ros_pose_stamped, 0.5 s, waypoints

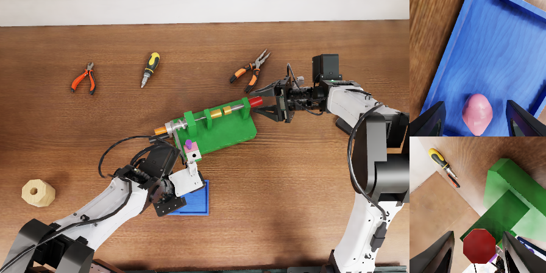R 441 -106 84, 18 88 -43, -68 -21 -70, 43. L 214 112 21, 10 -23 -97, -92 -40 0, 51. Camera 39 34 883, 36 0 -93, -2 -100 -1
right_pose: {position: {x: 0.4413, y: -0.1063, z: 0.0837}, orientation: {x: -0.766, y: 0.360, z: 0.127, w: 0.517}}
right_gripper: {position: 0.0431}
left_pose: {position: {x: 0.2140, y: 0.1119, z: 0.0208}, orientation: {x: 0.828, y: -0.545, z: 0.108, w: 0.070}}
left_gripper: {position: 0.0510}

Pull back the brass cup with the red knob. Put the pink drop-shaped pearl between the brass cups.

right_pose: {position: {x: 0.4412, y: -0.1063, z: 0.0841}, orientation: {x: -0.765, y: 0.357, z: 0.125, w: 0.521}}
right_gripper: {position: 0.0070}
left_pose: {position: {x: 0.2139, y: 0.1119, z: 0.0208}, orientation: {x: 0.828, y: -0.545, z: 0.108, w: 0.070}}
left_gripper: {position: 0.0108}
